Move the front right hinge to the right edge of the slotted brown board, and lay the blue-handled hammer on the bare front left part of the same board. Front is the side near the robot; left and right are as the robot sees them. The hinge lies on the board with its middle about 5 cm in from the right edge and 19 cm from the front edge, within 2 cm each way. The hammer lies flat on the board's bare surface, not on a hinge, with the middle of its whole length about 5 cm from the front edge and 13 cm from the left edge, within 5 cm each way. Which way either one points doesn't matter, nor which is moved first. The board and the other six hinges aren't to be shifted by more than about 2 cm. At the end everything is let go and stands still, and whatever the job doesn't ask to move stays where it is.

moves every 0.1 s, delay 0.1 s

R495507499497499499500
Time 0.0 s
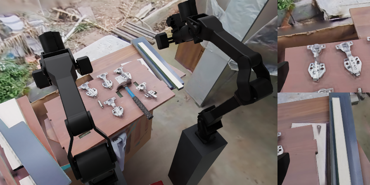C547 R531610435466563570590500544086 L428614382466567566589499546086

R482527493488495495500
R469551484477492488500
R463567472468489482500
R464574460465487476500
R470570450467487473500
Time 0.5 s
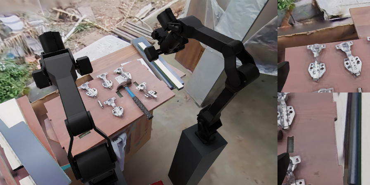C547 R519631427474588540584500555086 L428614382466567566589499546086

R479558449471488473500
R489541458478491477500
R494523473487494485500
R498509488495498494500
R499501499
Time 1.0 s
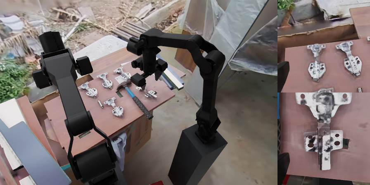C547 R512653407506600501573495569086 L428614382466567566589499546086

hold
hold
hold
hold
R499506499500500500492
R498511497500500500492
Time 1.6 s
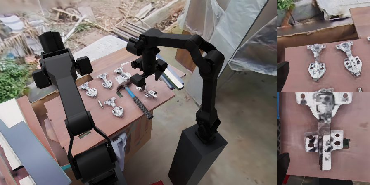C547 R512654407507600501573495568083 L428614382466567566589499546086

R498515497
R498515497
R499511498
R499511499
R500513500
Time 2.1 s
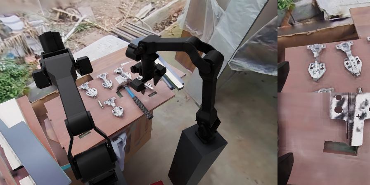C547 R511660405506600501573495568078 L428614382466567566589499546086

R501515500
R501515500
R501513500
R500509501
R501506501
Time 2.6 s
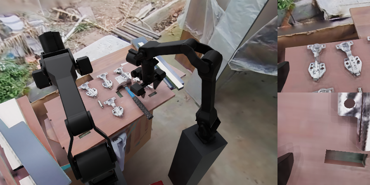C547 R511666405507600501573495568078 L428614382466567566589499546086

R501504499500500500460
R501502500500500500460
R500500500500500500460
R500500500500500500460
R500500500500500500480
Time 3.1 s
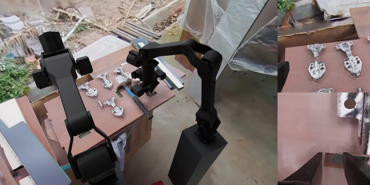C547 R511668405506600501573495568010 L428614382466567566589499546086

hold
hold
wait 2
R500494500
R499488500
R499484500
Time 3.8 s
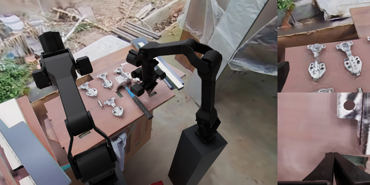C547 R511666406506600501573495568000 L428614382466567566589499546086

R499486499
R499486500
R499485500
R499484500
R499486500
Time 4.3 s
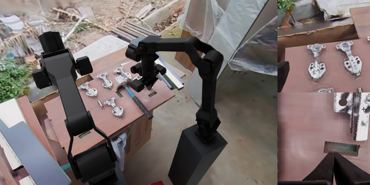C547 R511659405507600501573495568000 L428614382466567566589499546086

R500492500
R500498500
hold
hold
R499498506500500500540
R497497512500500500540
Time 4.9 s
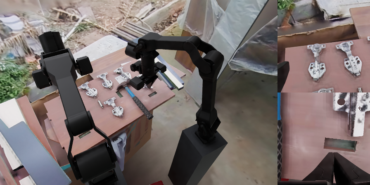C547 R510656406507600501573495568004 L428614382466567566589499546086

R496497514500501500540
R496497513500500500540
R497499507500500500529
R498498508500500500518
R498498508
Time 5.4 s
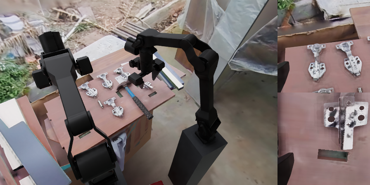C547 R509655411507600501573495568077 L428614382466567566589499546086

R497498510
R497498509
R498498508
R498498507
R498499505
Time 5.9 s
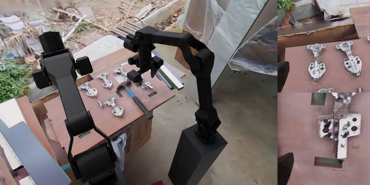C547 R508655415507600500573495568077 L428614382466567566589499546086

R499499505
R498499505
R498499505
R499499505
R499499505
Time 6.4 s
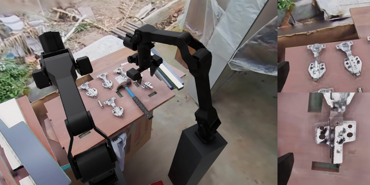C547 R507654417507600500573495568077 L428614382466567566589499546086

R499499505
R498499504
R498499504
R498499505
R499499505
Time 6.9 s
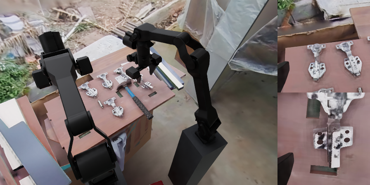C547 R506654420507600500573495568077 L428614382466567566589499546086

R499499505
R499499504
R499500503
hold
hold
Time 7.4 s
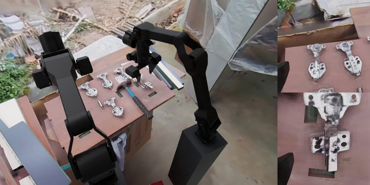C547 R505654421507600500573495568077 L428614382466567566589499546086

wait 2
R501505500
R502511500
R502515499
R503515499
R502509499
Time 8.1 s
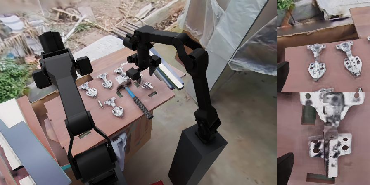C547 R506658421507600500573495568077 L428614382466567566589499546086

R501509500
R500511501
R500515500
R500515500
R501513500
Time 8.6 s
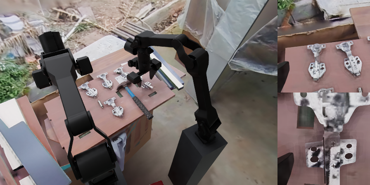C547 R507664421506600500573495568077 L428614382466567566589499546086

R501509500
R500507500
R500504499500500500460
R500501499500500500460
R500500499500500500460
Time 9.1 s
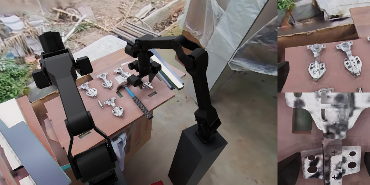C547 R507667421506600500573495568058 L428614382466567566589499546086

R500500500500500500460
R500500500500500500460
R500500500500499500460
R500494500
R500488500
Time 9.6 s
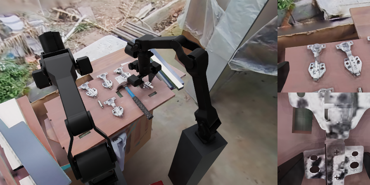C547 R507667421506600500573495568053 L428614382466567566589499546086

R499485500
R500486500
R499486500
R499486499
R499485500
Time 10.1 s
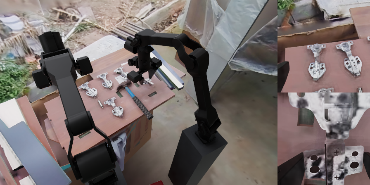C547 R507660421507600500573495568053 L428614382466567566589499546086

R499487500
R499492500
R500497500
hold
hold
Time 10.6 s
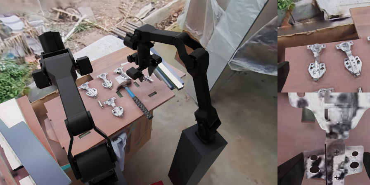C547 R506656421506600500573495568053 L428614382466567566589499546086

R502503516
R507509545
R512511553
R509507531
R501502507
R498500500
